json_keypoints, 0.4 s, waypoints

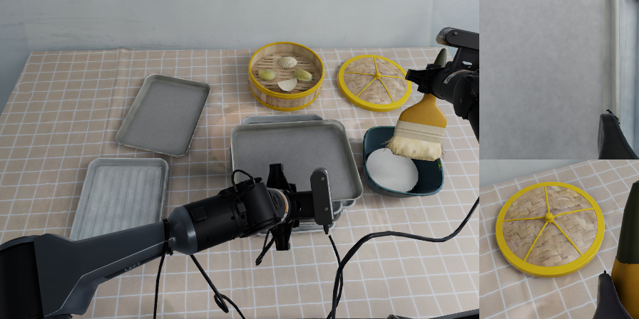R 468 -418 236, 74 -25 -63, -33 -95 0, 31. L 226 -102 153, 35 -37 -86, -93 -5 -36, 24. Camera -3 -2 727, 50 -1 -86, -2 -100 0
{"right": {"points": [379.5, -387.9, 311.4, 476.2, -394.2, 236.2, 459.5, -442.4, 236.1]}, "left": {"points": [184.2, -58.2, 255.9, 206.2, -103.4, 144.8, 246.8, -101.4, 160.5]}}

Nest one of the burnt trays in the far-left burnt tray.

{"right": {"points": [379.5, -387.9, 311.5, 471.1, -408.9, 236.1, 464.6, -427.8, 236.1]}, "left": {"points": [186.0, -62.1, 261.7, 210.6, -111.0, 152.6, 251.5, -108.8, 169.9]}}
